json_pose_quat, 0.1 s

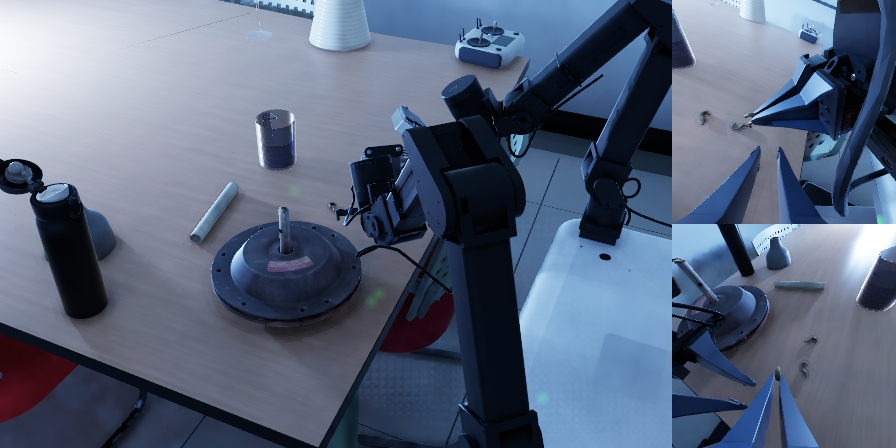R 337 -152 87, 69 50 -52, 48 -86 -18, 5. L 312 -114 75, 23 -86 -45, -92 -34 17, 19. Camera -35 769 734, 37 -71 -60, -89 -46 0
{"right": {"position": [0.337, -0.152, 0.087], "rotation": [0.198, -0.854, -0.177, -0.447], "gripper": 0.005}, "left": {"position": [0.312, -0.114, 0.075], "rotation": [0.358, 0.724, -0.448, 0.383], "gripper": 0.019}}

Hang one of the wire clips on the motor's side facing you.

{"right": {"position": [0.356, -0.126, 0.073], "rotation": [0.230, -0.808, -0.391, -0.375], "gripper": 0.000}, "left": {"position": [0.294, -0.091, 0.086], "rotation": [0.363, 0.796, -0.328, 0.358], "gripper": 0.020}}
